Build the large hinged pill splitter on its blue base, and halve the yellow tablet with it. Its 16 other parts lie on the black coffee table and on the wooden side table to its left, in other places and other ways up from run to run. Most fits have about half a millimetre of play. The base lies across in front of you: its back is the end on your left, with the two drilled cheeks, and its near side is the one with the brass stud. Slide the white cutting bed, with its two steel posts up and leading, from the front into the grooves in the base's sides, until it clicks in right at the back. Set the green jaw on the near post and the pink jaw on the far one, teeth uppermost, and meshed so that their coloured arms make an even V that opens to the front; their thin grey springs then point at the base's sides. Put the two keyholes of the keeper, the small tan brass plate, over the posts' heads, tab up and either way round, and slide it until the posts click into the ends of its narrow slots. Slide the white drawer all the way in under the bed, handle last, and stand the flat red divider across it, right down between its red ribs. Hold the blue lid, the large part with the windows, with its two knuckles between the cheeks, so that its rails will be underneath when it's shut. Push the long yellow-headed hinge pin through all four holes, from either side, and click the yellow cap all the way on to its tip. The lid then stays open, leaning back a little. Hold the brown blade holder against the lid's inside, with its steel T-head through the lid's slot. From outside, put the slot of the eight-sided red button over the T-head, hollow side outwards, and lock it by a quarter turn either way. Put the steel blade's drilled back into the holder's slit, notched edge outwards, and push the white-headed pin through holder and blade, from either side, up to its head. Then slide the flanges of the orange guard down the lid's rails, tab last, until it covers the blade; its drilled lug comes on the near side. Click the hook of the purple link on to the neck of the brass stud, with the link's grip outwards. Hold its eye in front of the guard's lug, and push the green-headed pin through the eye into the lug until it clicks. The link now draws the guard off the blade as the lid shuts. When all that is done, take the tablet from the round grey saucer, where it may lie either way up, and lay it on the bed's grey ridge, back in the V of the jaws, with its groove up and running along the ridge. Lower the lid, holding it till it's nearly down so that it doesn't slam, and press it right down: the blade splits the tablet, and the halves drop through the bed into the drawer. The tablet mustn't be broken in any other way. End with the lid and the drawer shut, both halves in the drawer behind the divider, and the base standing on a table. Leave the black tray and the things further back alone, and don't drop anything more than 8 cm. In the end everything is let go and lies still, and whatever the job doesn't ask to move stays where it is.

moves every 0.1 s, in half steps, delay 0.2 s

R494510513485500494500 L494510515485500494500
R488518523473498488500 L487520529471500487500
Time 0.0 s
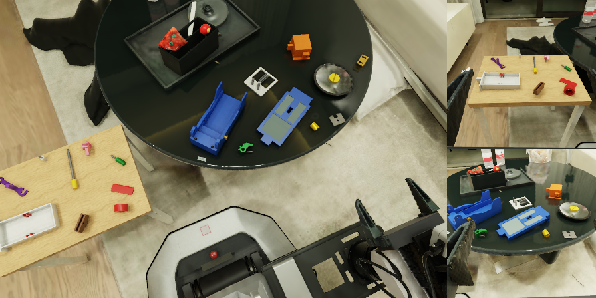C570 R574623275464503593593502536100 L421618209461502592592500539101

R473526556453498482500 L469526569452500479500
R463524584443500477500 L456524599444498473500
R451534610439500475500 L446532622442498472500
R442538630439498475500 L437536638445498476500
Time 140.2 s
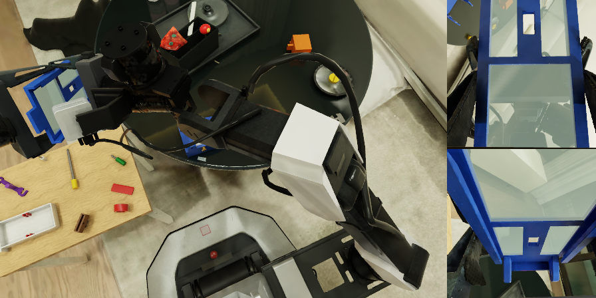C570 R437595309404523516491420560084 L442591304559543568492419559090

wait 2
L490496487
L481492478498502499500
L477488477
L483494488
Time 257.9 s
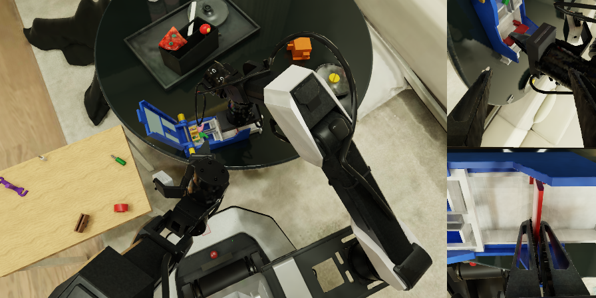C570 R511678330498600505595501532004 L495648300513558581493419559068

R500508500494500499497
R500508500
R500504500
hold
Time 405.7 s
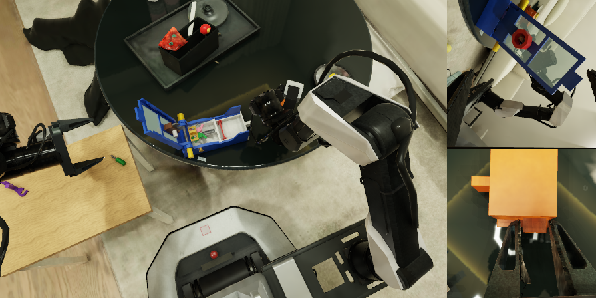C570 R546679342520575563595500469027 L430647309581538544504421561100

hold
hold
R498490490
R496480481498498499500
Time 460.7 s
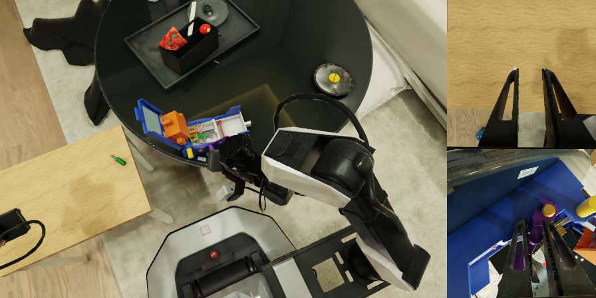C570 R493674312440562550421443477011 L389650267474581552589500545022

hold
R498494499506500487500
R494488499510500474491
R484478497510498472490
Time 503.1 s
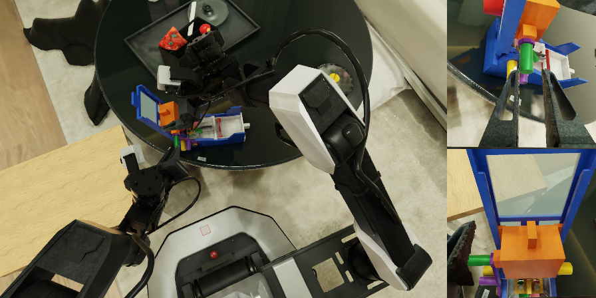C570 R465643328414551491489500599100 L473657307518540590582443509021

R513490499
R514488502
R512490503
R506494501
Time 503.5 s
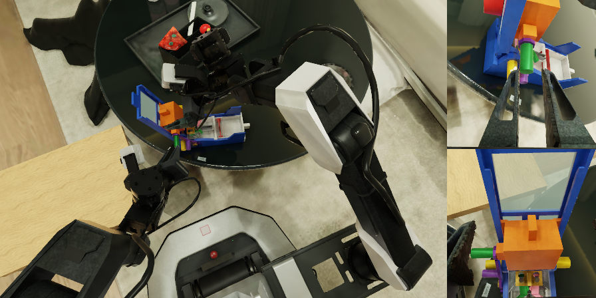C570 R468642327414551490489500599100 L473657307518540590582443509021

hold
hold
hold
hold
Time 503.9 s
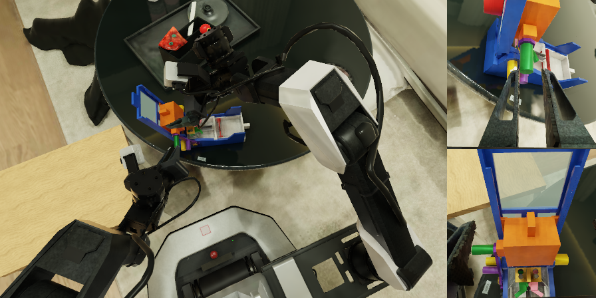C570 R469641328414550490489500599100 L473657307518540590582443509021

R518496523495512496460 L480488496493500495500
R536496547491526490460 L462476492488500488500
R570500579486544483464 L426450485477496472500
R591502595480556480483 L403434477465494460500
R607506598478560480494 L390430477462488453500
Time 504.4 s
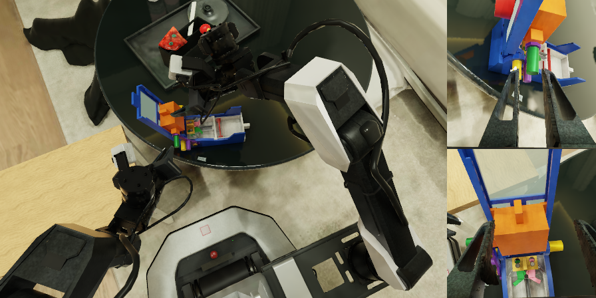C570 R474641333416555498501506600061 L468654305522545587578438513021

R612508593480560480500 L394432482462484448500
R616512584479560482500 L402446489463484446500
R619516577479560482500 L404452499465482445500
R625522569481560483500 L404462514466480443500
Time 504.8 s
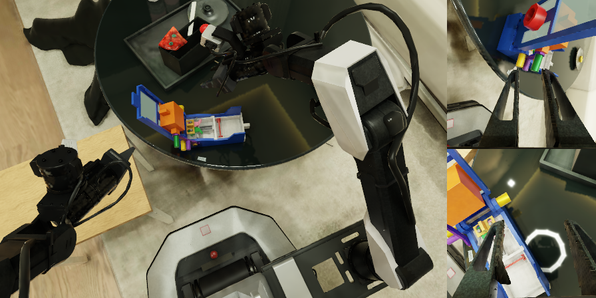C570 R495644351430568520544518588050 L450643300536558573550422538021

R627528563480560485500 L404472523466478443500
R630534551480560485500 L417490529474482456500
R633538546481560483500 L432502531480486467500
R635540536483560484500 L463506519490494483500
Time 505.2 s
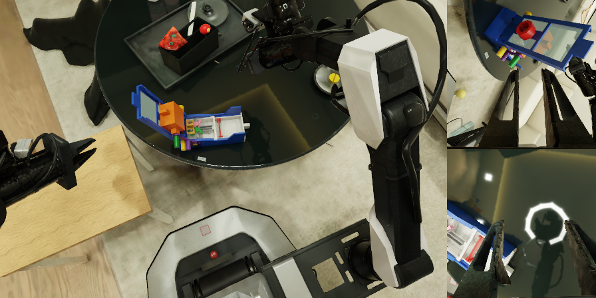C570 R519649364451580536578522558050 L432635302550557565512421561021

R636542528482558486500 L487506510
R639542518482558486500 L502504501
R641544512483560484500
R638544504486558483500 L503502499
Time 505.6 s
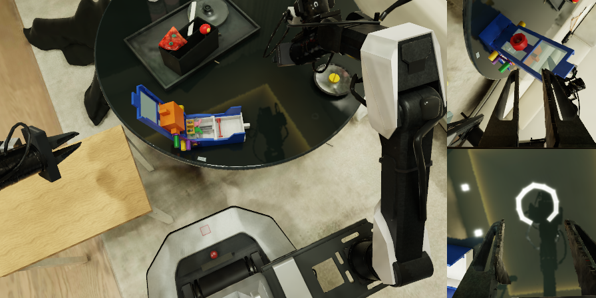C570 R546655370477588541597517518050 L425636305553556564501425566021

R637546497488558484500 L503502499
R631550490489556486500
R627554484487552485500
R579548494491530490500
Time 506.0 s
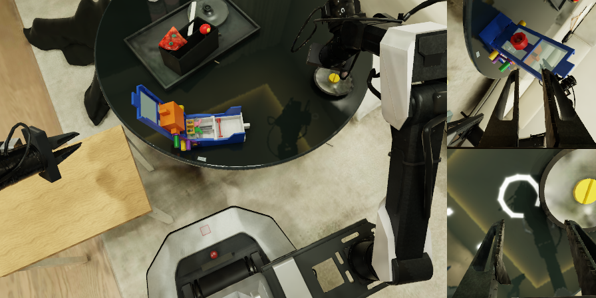C570 R573663371504593538597506475050 L425636305554556563500425566021

R534542506497512497500
R507522510
R501508507
R500502504
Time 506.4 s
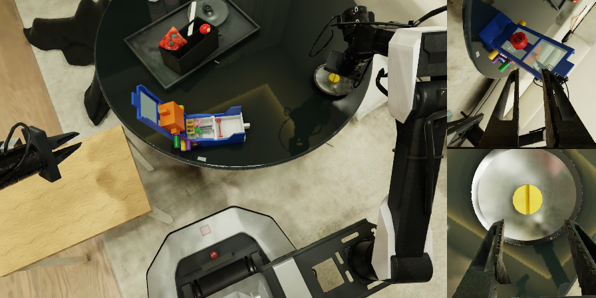C570 R587671370515594531590499457050 L425635305554556563500425566021

hold
hold
hold
hold
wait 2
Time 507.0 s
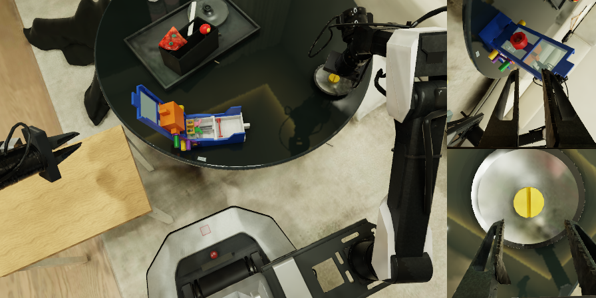C570 R587672371515594531590499457050 L425635305554556563500425566021

hold
R501514503500496500500
R500526504
R502532501497496501500
R500528496496496500500
R499522497
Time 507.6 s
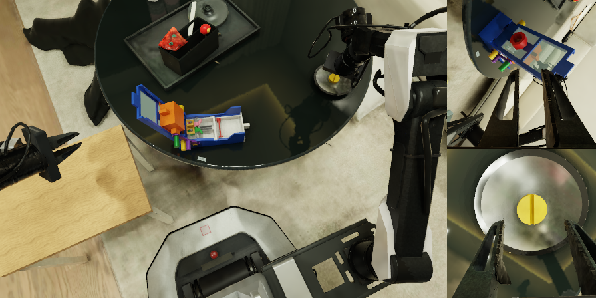C570 R587673372515593533591500458050 L425635305554556563500425566021

R501518503
R501518503497496501500
R501518503
R500516504
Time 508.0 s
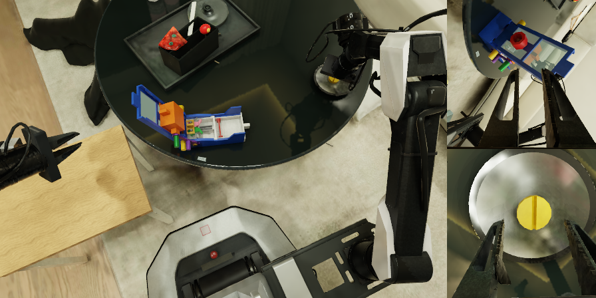C570 R587677372515594532591499459050 L425635305554556563500425566021

R500516504502498501500
R501510503
R502506496
R500504496
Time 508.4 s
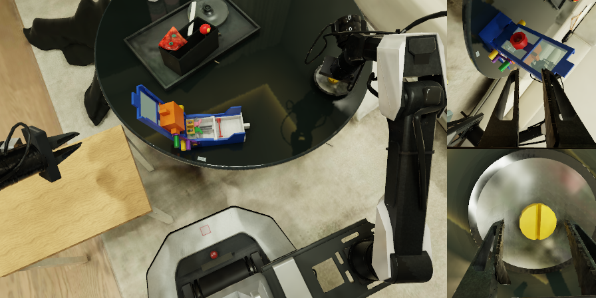C570 R587680374515593533592499461050 L425635305554556563500425566021

R500504496
R499502497
hold
R501502498497498501477
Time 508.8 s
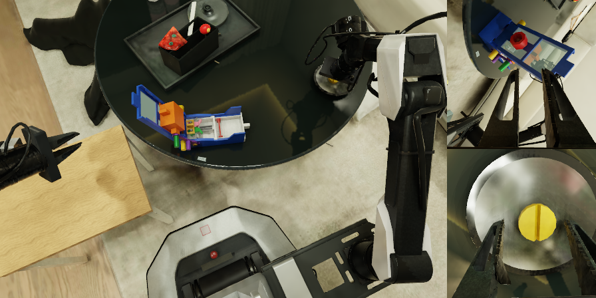C570 R588680374515593533592500461050 L425635305554556563500425566021

R501502498497498501477
R500500500500500500488
hold
hold
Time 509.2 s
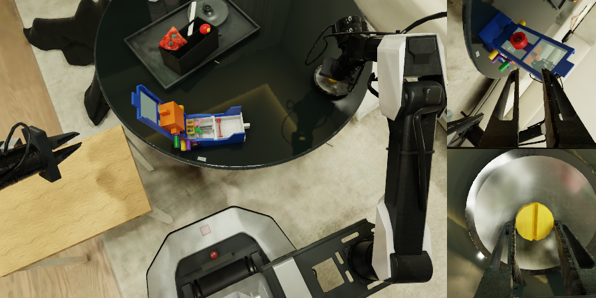C570 R588680373514594532592500461031 L425635305554556563500425566021

hold
R500500500500500500506
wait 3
R500482500
R501464503
R469448501500482500500
R437434505503466499500
R395436495500446500500
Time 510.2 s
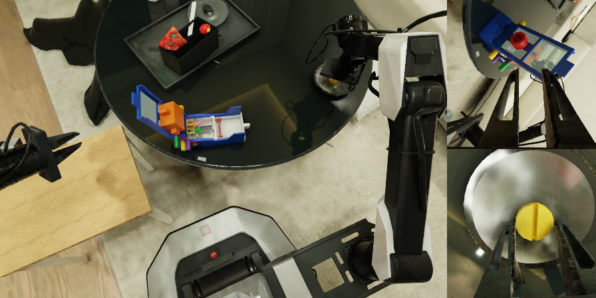C570 R587678372513594530593499463031 L425635305554556563500425566021

R367442489499432502500
R357450476497428501500
R358456470498424499500
R358464461500422500500
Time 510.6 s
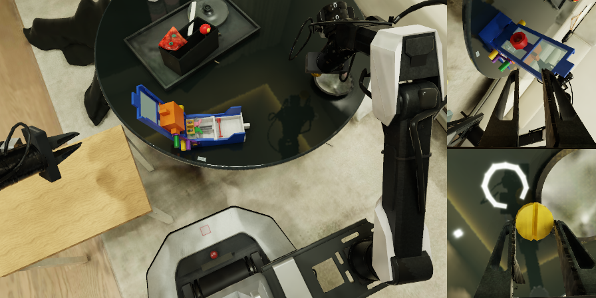C570 R568668370501595531600498502031 L425635305554556563500425566021

R359470453499424502500
R362482441497422501500
R365492436499422502500
R369500426499422502500
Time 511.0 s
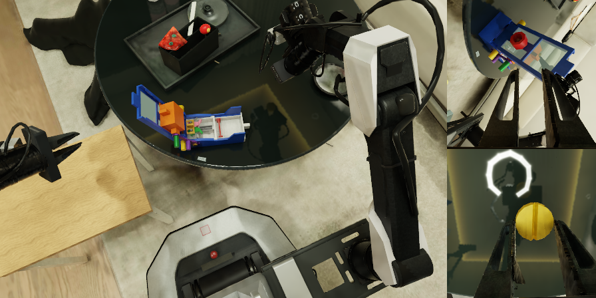C570 R540662362485596525583499555031 L425635305554556563500425566021

R374502420501422503500
R379510413500422504500
R383514409500422504500
R394524409500428504500
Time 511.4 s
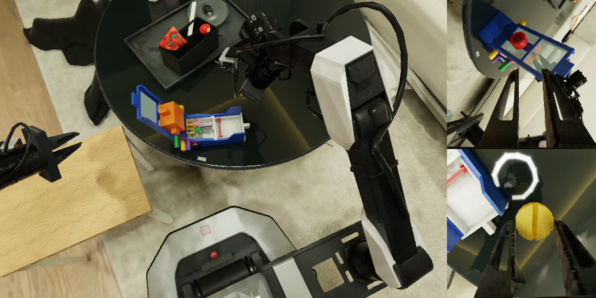C570 R515661347472595513540499592031 L425635305554556563500425566021

R400532410499432506500
R433538444498460504500
R463538479500488500500
R489524500
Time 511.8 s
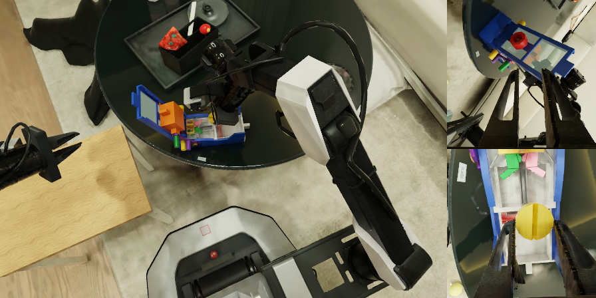C570 R495665330466594498492499600031 L425635305554556563500425566021

R497508503
hold
hold
hold
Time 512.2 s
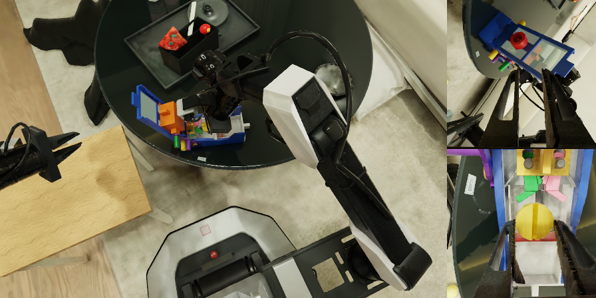C570 R492670328466594496488500599031 L425635305554556563500425566021

R498504504
R497508507503498499500
R494510508
R493512506
R492514503
R495508502
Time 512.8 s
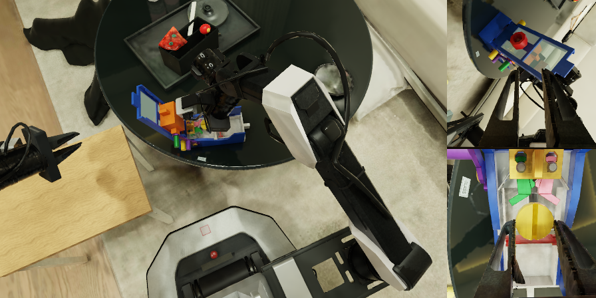C570 R491670330466594498488498599031 L425635305554556563500425566021

R499504502
hold
hold
hold
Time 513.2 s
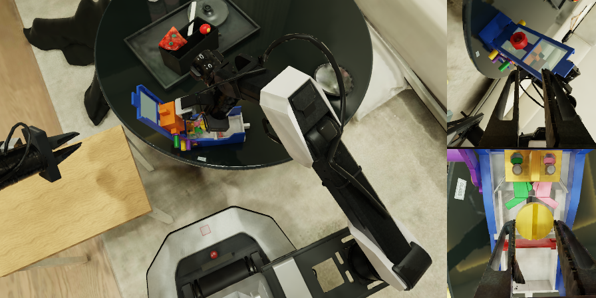C570 R491672330466594498488498599031 L425635305554556563500425566021

R499504497
R498506495501500498500
R500506496
R497502497
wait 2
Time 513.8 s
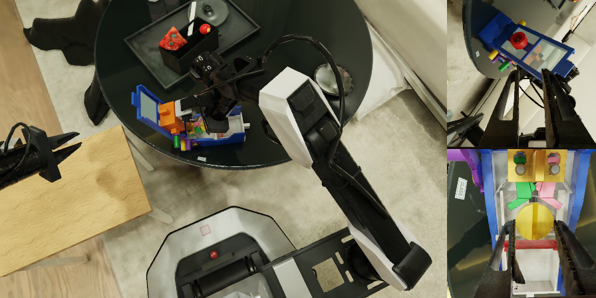C570 R491672330467594498488498599031 L426635305554556563500425566021

R496502498
R492502499
R494502499
hold
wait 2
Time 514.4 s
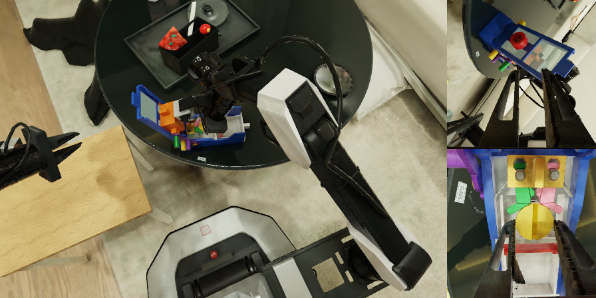C570 R490673330467594498488498599031 L426635305554556563500425566021

R500500500500500500514
R498498499500498500512
R504476502502500501507
R507452505
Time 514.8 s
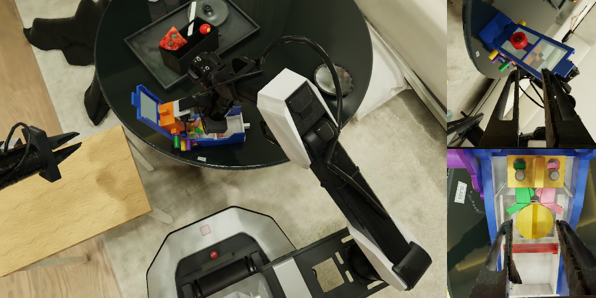C570 R490672330467594498488498599039 L426635305554556563500425566021

R509442504
R506438507
R505462504
R505484504
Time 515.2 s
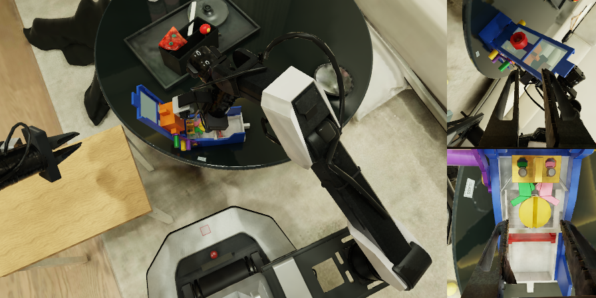C570 R491666329467595497488499599043 L426635305554556563500425566021

R504496502
hold
hold
hold
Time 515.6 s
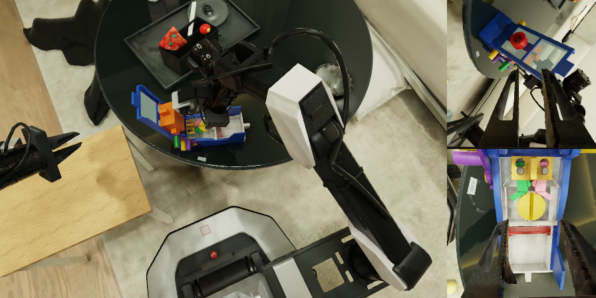C570 R491662329467594498488498599043 L426635305554556563500425566021

hold
hold
hold
hold
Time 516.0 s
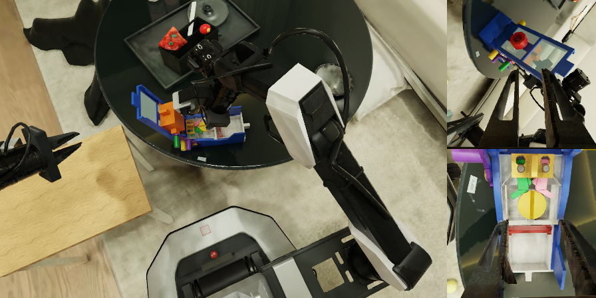C570 R491663330467594498488498599043 L426635305554556563500425566021

hold
R493474497509504500474
R484450493516510498474
R465404489530522500485
R450376484543530506500
R440366478548534515500
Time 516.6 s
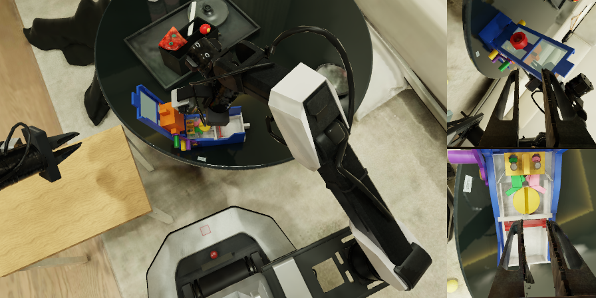C570 R491658330470595508495490599018 L426635305554556563500425566021

R439372475548538521500
R438392472544540528500
R434408471542540534500
R435436465537540540500
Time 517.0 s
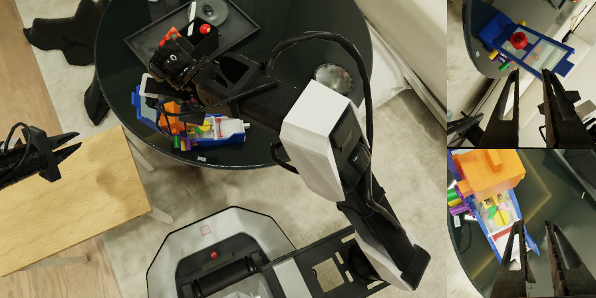C570 R480633329469582548526459587017 L426635305554556563500425566021

R435454460533540545500
R438486453528538545500
R436506447525536546500
R441536445519530546500
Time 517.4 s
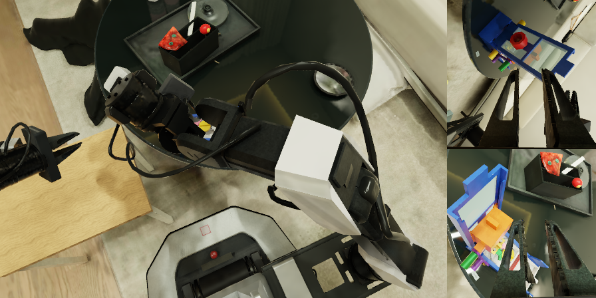C570 R468619324469555577565453560017 L426635305554556563500425566021

R445554447517528545500
R465548480511516525500
R475536507502502505500
R493518516
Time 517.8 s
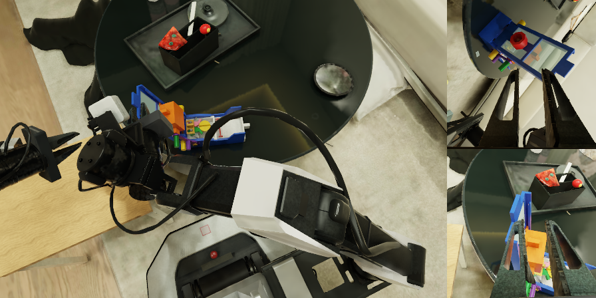C570 R457624315474532591590473535017 L426635305554556563500425566021

R498500510
hold
hold
hold
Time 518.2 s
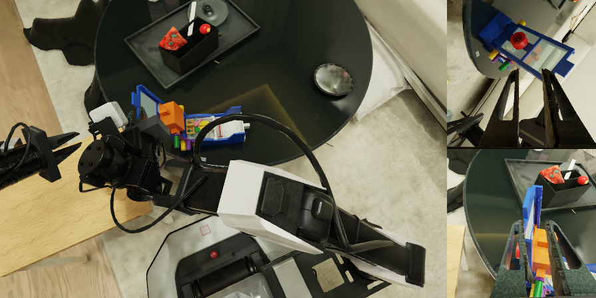C570 R457627317475532591590473534017 L426635305554556563500425566021

hold
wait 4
R494506515
R488512532
R487518540
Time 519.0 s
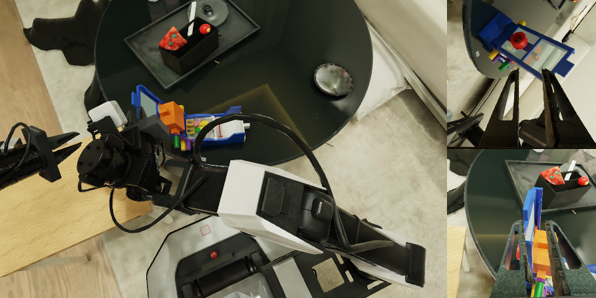C570 R456626318474532591590474535017 L426635305554556563500425566021

R490524546
R515506531502506510500
R538486517505510524500
R564478509505514533500
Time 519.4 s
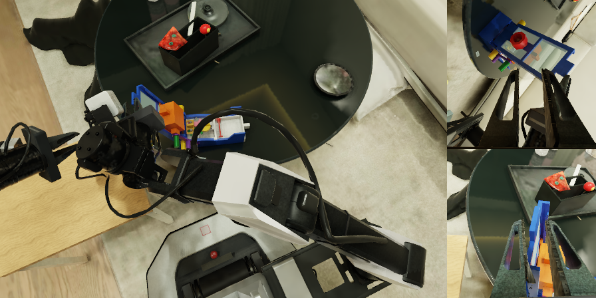C570 R453628324473531591590475535017 L426635305554556563500425566021

R577468510504518539500
R588476513504522541500
R592484515503524543500
R595496514500524544500
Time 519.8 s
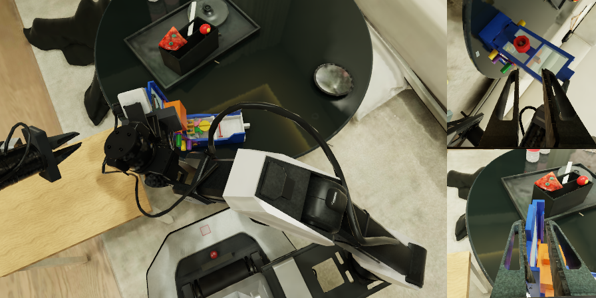C570 R464625325475523594597498526017 L426635305554556563500425566021

R595504514498524545500
R589514511497522542500
R583518511496522538500
R568522508495518531500
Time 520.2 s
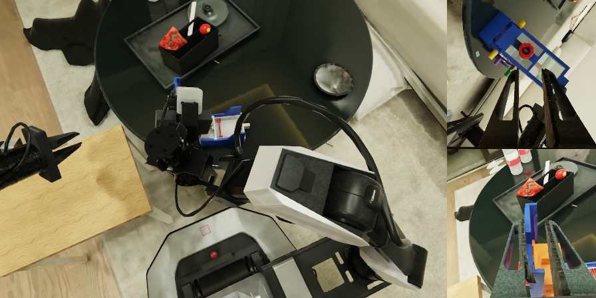C570 R480625328484516597594531511017 L426635305554556563500425566021

R558520508493516525500
R535512505496510514500
R516502503
R506500501
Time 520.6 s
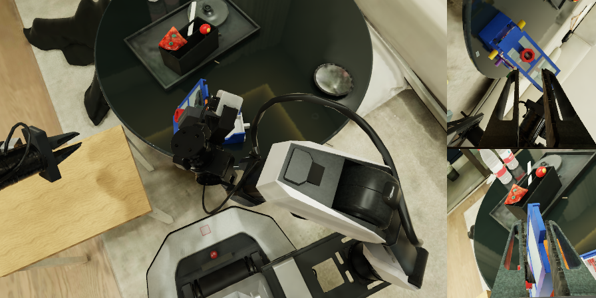C570 R492628329491517598586552498017 L426635305554556563500425566021

R504500500
R504498500
hold
hold
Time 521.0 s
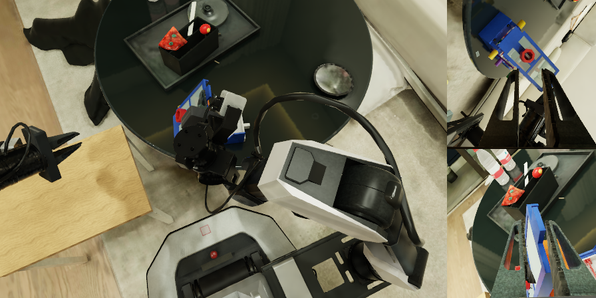C570 R493629329492517598585552498017 L426635305554556563500425566021

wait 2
R520514504497504512500
R538526508494508524500
R555542509490514533500
R560550509485518539500
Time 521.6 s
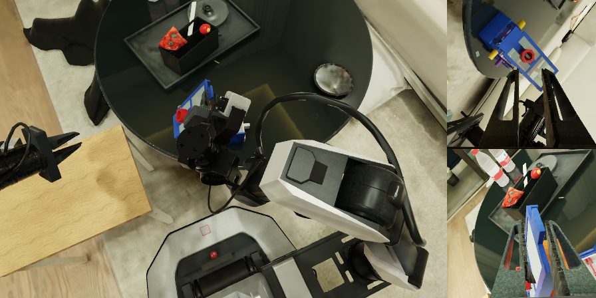C570 R496630329494518598582557495017 L426635305554556563500425566021

R560562507482518540500
R560570509480518541500
R552576506478516540500
R546578505477514538500
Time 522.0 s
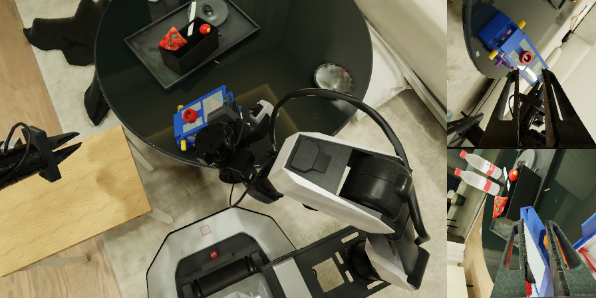C570 R507639331500526597559578479017 L426635305554556563500425566021

R535568505481510533500
R529560504483508528500
R514534502489506515500
R506514501
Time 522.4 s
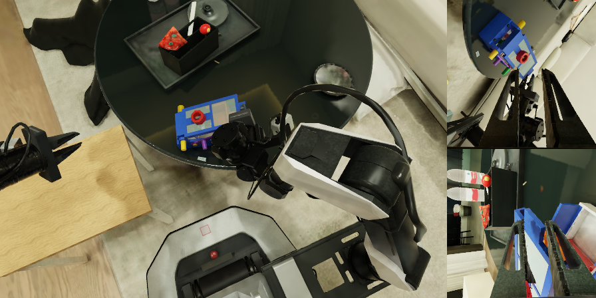C570 R515653332499539592532587463017 L426635305554556563500425566021

hold
R497498503
R495498502
R497498503
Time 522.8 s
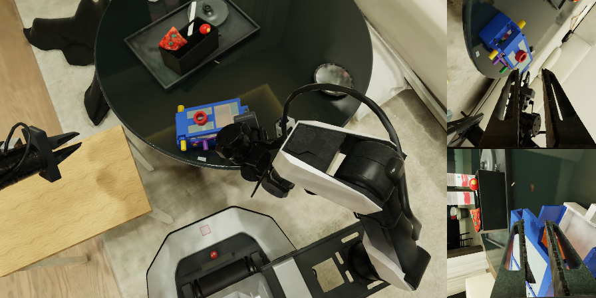C570 R517657332499543590530586459017 L426635305554556563500425566021

hold
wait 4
R502508501497502512500
R504518502493504521500
R508524501492502518500
